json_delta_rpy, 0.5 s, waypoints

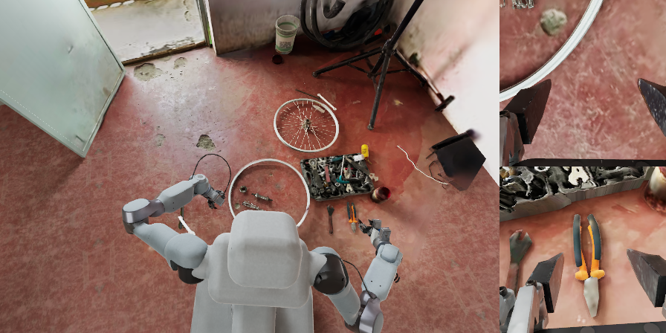R 292 -618 153, 68 0 -73, 0 -100 0, 58. L 356 231 102, -6 -27 -96, -84 53 -9, 75. Camera -21 31 1557, 40 2 -92, 6 -100 0

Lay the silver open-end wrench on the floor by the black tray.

{"right": {"position": {"x": 0.1, "y": 0.0, "z": 0.1}, "rotation": {"roll": -0.1, "pitch": -0.1, "yaw": 0.0}}, "left": {"position": {"x": -120.3, "y": 197.3, "z": 31.4}, "rotation": {"roll": 6.2, "pitch": 1.5, "yaw": -10.7}}}
